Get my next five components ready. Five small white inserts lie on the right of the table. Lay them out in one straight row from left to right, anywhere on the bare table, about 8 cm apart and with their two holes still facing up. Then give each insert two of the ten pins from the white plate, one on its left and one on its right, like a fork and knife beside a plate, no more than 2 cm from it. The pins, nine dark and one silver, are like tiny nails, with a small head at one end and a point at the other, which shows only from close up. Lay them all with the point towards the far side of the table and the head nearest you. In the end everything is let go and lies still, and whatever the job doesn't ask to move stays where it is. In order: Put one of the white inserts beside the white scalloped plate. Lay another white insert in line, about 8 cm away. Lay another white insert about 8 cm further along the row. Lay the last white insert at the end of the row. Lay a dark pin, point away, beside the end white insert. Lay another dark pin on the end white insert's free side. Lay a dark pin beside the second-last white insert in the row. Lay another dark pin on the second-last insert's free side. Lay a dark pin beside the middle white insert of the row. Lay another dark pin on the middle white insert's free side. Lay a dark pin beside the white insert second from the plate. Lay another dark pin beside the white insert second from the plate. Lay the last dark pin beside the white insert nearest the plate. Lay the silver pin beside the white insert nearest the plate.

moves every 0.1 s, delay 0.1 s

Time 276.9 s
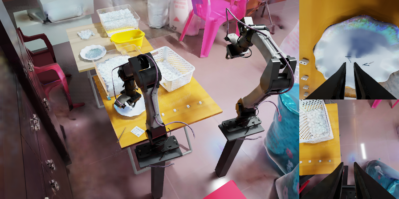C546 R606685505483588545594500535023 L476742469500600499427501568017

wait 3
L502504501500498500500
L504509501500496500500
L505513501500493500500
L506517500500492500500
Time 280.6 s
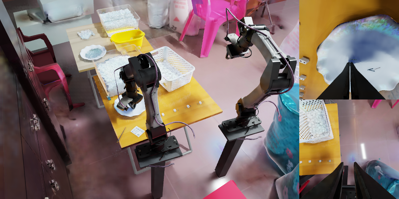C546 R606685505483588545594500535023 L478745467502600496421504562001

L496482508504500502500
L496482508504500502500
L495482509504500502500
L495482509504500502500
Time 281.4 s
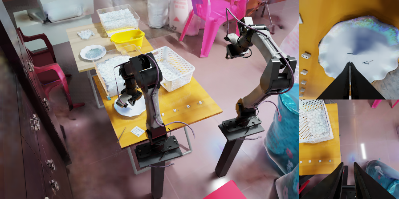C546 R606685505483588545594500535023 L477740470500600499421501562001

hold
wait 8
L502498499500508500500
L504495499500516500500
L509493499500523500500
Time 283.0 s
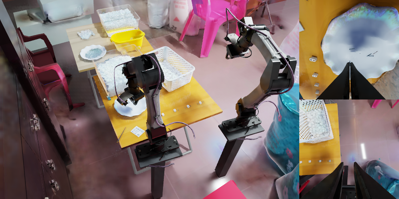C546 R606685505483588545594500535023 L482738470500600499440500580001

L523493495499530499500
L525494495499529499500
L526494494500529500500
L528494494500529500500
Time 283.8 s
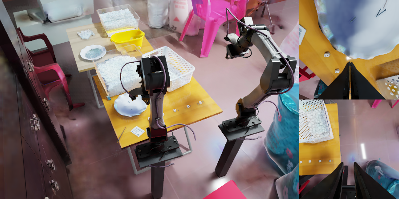C546 R606685505483588545594500535023 L499736467500600499493501600001

L527497495500528500500
L528498496500528500500
L528498496500528500500
L527499496500528500500
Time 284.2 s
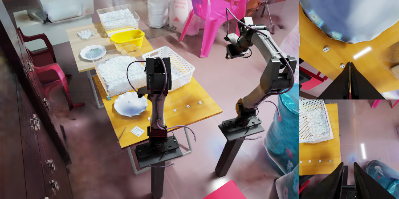C546 R606685505483588545594500535023 L509736466500600499521501598001

L526499496501527499500
L525500497501527499500
L524500498501527499500
L524501500502528499500
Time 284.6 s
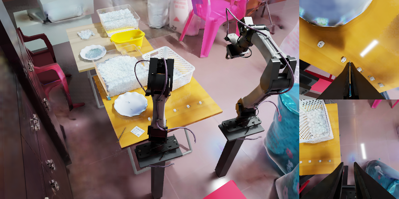C546 R606685505483588545594500535023 L518736464499600498546502589001

L523502500502528499500
L522503501502528499500
L520504502501528499500
L518506502501528499500
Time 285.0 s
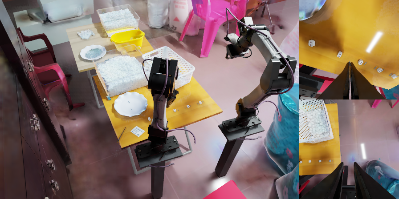C546 R606685505483588545594500535023 L526737463499600498569502573001

L517508503501528499500
L514512503501529499500
L511514503500529499500
L506517503500521499500
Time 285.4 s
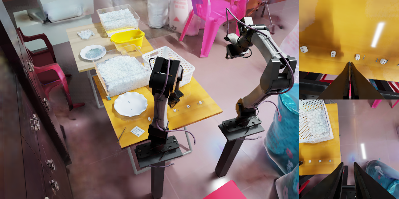C546 R606685505483588545594500535023 L531738462500600499586501552001

L503517503500514499500
L502515503501508499500
L503513504501505499500
L503512506501503499500
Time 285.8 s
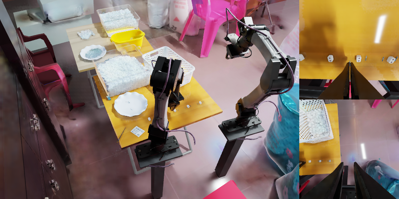C546 R606685505483588545594500535023 L531742462499600498591501541001

L503512505
L503512504
L503512503
L503509504
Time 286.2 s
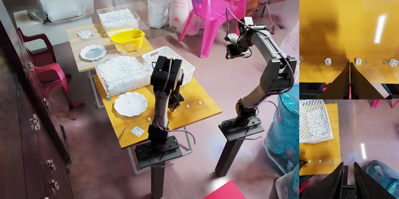C546 R606685505483588545594500535023 L532745462499600499592501540001

L502507503
L502505503
L502505503
L501504502
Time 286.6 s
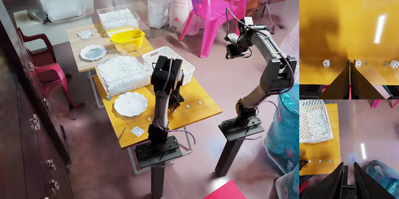C546 R606685505483588545594500535023 L532746463500600499592501540001

L501504502
L501504501
L501502501
hold
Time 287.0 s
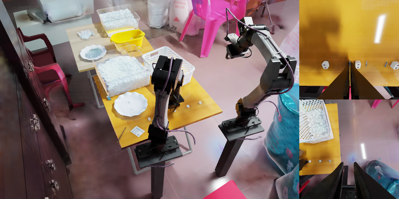C546 R606685505483588545594500535023 L532747463500600499592501539001

hold
hold
L502495504502500499507
L503490509504500498507
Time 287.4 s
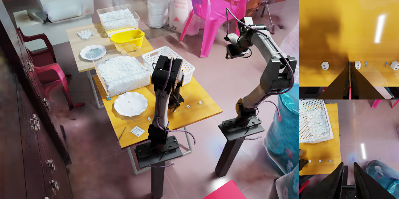C546 R606685505483588545594500535023 L532747463500600499592501538001

L504484512505500498506
L505478515507500497500
L504478511505500498500
L502480504503500499500
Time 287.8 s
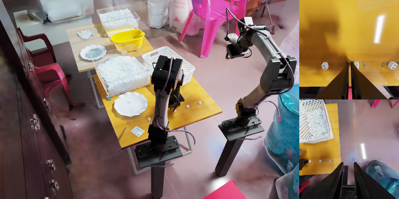C546 R606685505483588545594500535023 L533745465500600501593499538004

L491477497499496500500
L481473494497492501500
L469470498498490501500
L461472502500490500500
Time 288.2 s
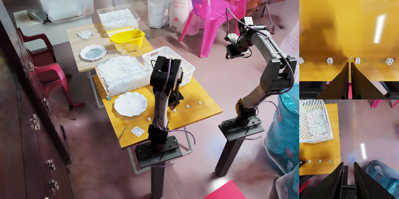C546 R606685505483588545594500535023 L530741463500600499591500541004

L465478501500493500500
L465483501501495500508
L463485502501496500508
L458485505502495500500
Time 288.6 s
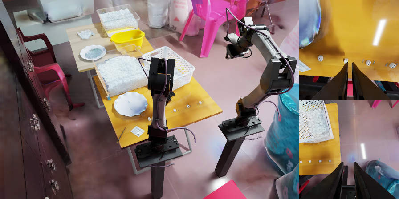C546 R606685505483588545594500535023 L518737463500600497586501550010

L470486505502497500500
L471487506503498500500
L468488506503498500500
L458489506503496501500
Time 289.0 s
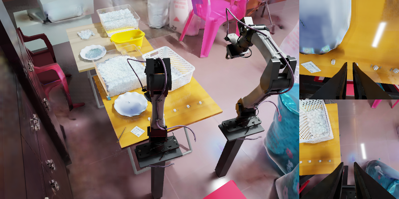C546 R606685505483588545594500535023 L507736464501600497583501555012

L468490506503497501500
L469494506502498501500
L466497505501498501500
L458499506501496501500
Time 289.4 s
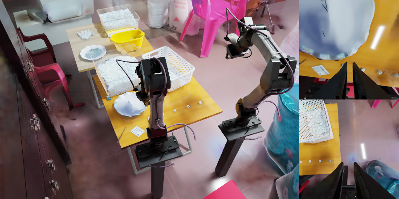C546 R606685505483588545594500535023 L496735465501600499580500560012

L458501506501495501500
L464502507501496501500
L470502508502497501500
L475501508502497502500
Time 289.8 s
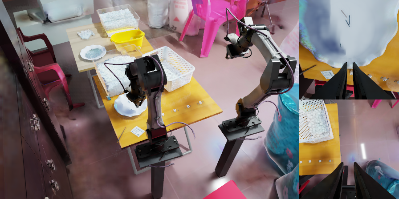C546 R606685505483588545594500535023 L484738465502600497576500565012

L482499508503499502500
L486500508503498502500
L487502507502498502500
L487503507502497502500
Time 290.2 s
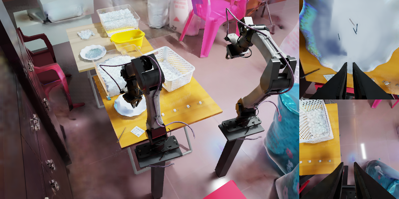C546 R606685505483588545594500535023 L480739465502600498575500567012

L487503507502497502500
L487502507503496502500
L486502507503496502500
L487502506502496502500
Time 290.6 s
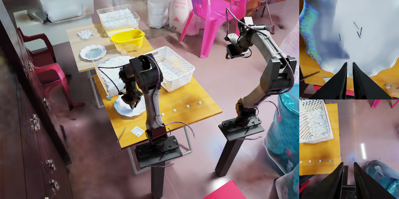C546 R606685505483588545594500535023 L478742465502600498573500568012

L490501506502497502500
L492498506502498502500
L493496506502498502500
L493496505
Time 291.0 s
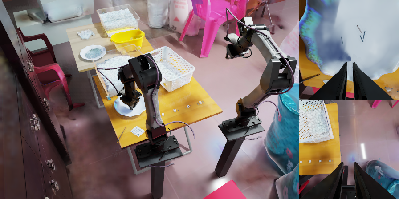C546 R606685505483588545594500535023 L477743466502600498572500569012

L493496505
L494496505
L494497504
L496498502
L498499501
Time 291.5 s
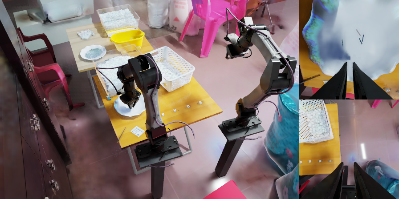C546 R606685505483588545594500535023 L475742467501600500572500570012

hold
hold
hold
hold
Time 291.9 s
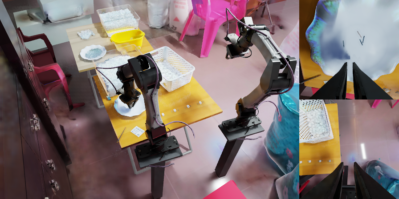C546 R606685505483588545594500535023 L475742467500600500571500570012

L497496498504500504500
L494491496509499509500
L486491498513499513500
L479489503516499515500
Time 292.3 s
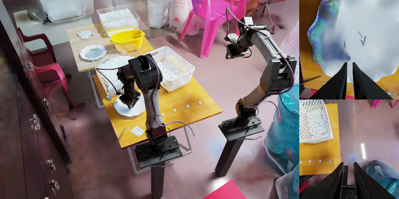C546 R606685505483588545594500535023 L475742466497600502571501571012

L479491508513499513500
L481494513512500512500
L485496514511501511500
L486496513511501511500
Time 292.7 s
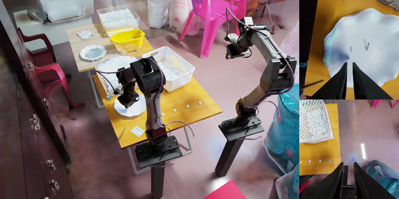C546 R606685505483588545594500535023 L469741467486598512569501573012

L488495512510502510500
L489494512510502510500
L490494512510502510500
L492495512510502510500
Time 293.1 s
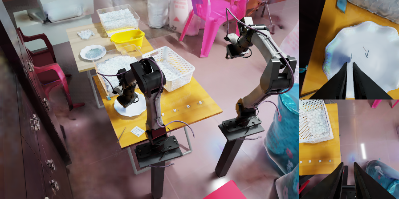C546 R606685505483588545594500535023 L467742469479596519568501573012

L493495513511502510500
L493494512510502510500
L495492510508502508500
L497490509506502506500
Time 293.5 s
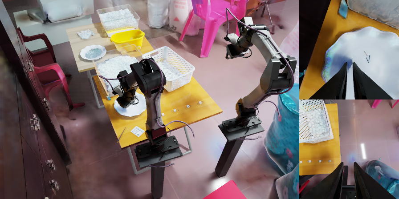C546 R606685505483588545594500535023 L465744471473593524568501574012

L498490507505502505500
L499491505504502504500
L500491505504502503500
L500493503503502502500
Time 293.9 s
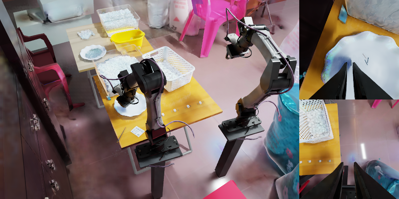C546 R606685505483588545594500535023 L464743472470592527568501573012

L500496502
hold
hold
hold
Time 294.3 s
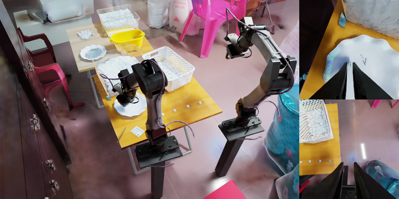C546 R606685505483588545594500535023 L464741473469591529569500572012

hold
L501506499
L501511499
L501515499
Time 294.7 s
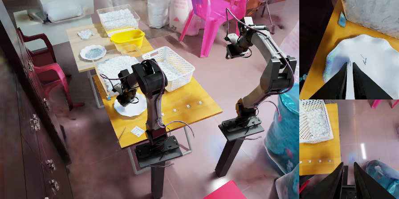C546 R606685505483588545594500535023 L464741473469590529569500572012

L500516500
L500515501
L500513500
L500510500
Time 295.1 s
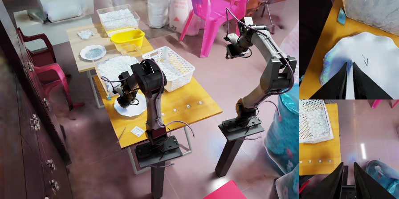C546 R606685505483588545594500535023 L464744473469590530569500572012

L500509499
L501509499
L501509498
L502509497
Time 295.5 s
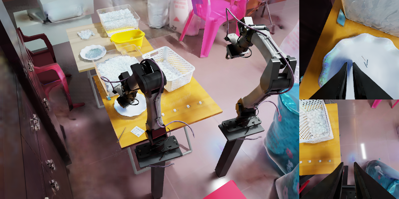C546 R606685505483588545594500535023 L463744473468590531569500572012

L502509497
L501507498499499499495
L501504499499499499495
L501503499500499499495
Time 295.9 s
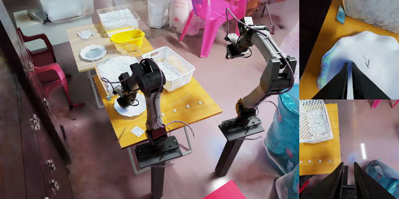C546 R606685505483588545594500535023 L464745473469590530569500572006

L501503498
L502503498
L502503498
L502503498
L499494502501500500500
L497486507503500501500
L496477510505500502500
L494468513507500503500
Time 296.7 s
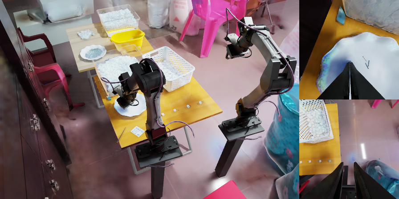C546 R606685505483588545594500535023 L463745473468590530569500572001

L495470510505500503500
L495473508504500503500
L497479504502500502500
L498484501500500501500
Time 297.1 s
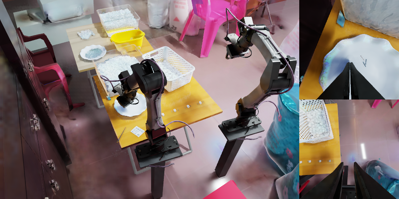C546 R606685505483588545594500535023 L464743473469590531569499572001

L498484501500500501500
L498484502501500501500
L496483505502500502500
L495482507503500503500
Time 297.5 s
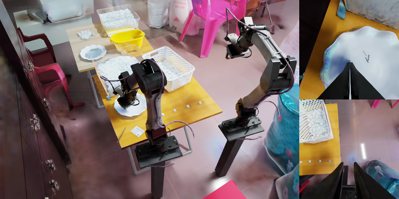C546 R606685505483588545594500535023 L465744471472592526569501572001

L494481509504500503500
L493480510505500503500
L493480511505500504500
L493480511505500504500
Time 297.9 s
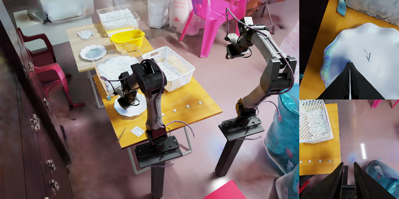C546 R606685505483588545594500535023 L466744470472593525569501572001

L493482510505500504500
L495488506503500502500
L498496501
hold
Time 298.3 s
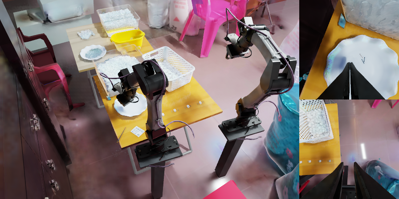C546 R606685505483588545594500535023 L464739473470590530569499572001

L500501499
L500501499
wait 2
L509495498499503500500
L518490496498506499500
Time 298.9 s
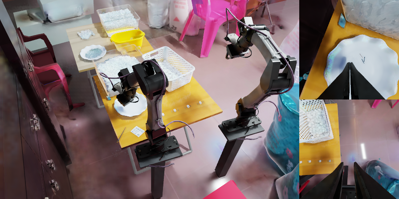C546 R606685505483588545594500535023 L464739473470591529569500572001

L531488493498509499500
L540490490497510498500
L538498487496509497500
L540505483494507496500
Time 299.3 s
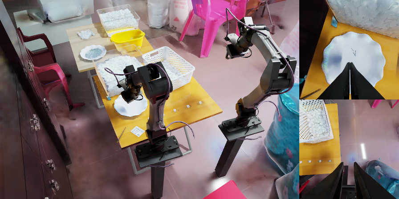C546 R606685505483588545594500535023 L473734473472590533576499565001

L542507481494505497500
L547506481494506497500
L533505484496503498500
L529506484496501498500
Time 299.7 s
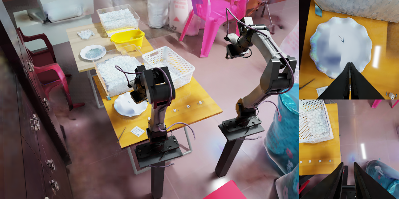C546 R606685505483588545594500535023 L486733471478592533582499557001

L532508483495501498500
L541509481495503498500
L530507484496502498500
L527508483496501499500
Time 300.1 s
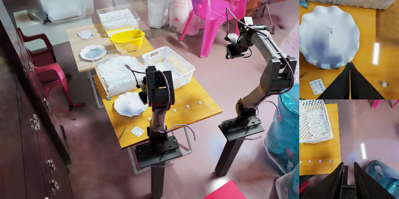C546 R606685505483588545594500535023 L498733469481592533586499552001

L529509483495501499500
L538511482495504499500
L541512481494504499500
L537513481495503499500
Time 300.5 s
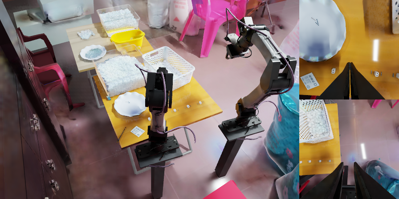C546 R606685505483588545594500535023 L510734466485593533589499546001

L528513483495502500500
L520518484494502500500
L515521485494502501500
L512523486493503501500
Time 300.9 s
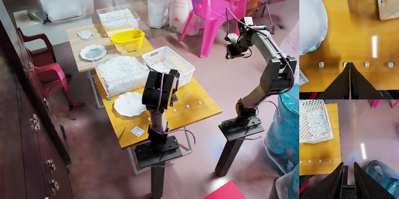C546 R606685505483588545594500535023 L521735464489594532592498540001

L507523489495502501500
L502521493497500501500
L499520494
L498518494
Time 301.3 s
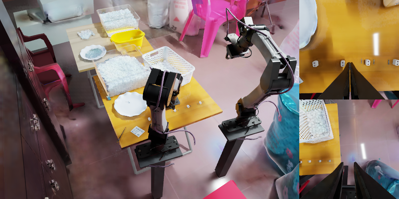C546 R606685505483588545594500535023 L523740462489595529593499537001

L497517495
L496516495
L496516494
L497516494
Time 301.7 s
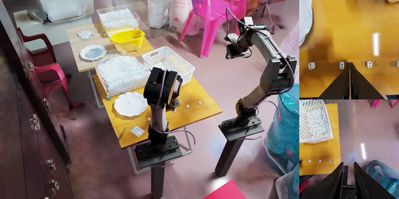C546 R606685505483588545594500535023 L523742462489595530593499537001

L497514493
L497512494
L497510493
L497510493497499501500
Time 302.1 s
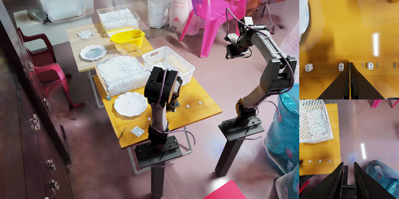C546 R606685505483588545594500535023 L523744462489595530593499537001

L496510492497499501500
L496510492497499501500
L497508493497499501500
L498504496
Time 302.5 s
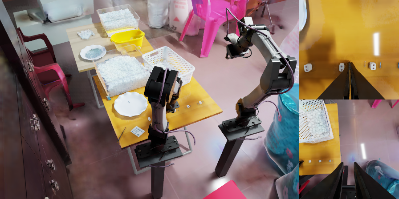C546 R606685505483588545594500535023 L523746461489595529593500537001

hold
hold
hold
L502494505502500499507
L504487510505500498507
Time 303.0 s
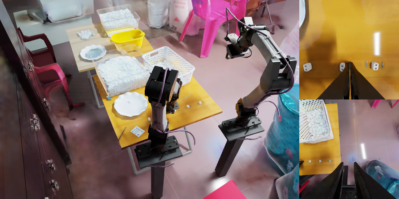C546 R606685505483588545594500535023 L523746460489595528593500538001

L506480513506500498506
L509473516508501497500
L506477511505501498500
L502484502501501500500
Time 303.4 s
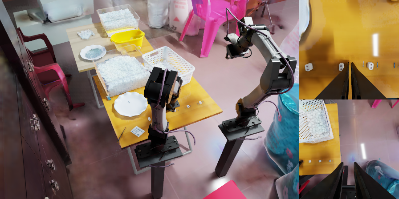C546 R606685505483588545594500535023 L523743463490594531592497538004

L493488494495508501500
L488487492492515502500
L484484500492522500500
L484483506493528499500
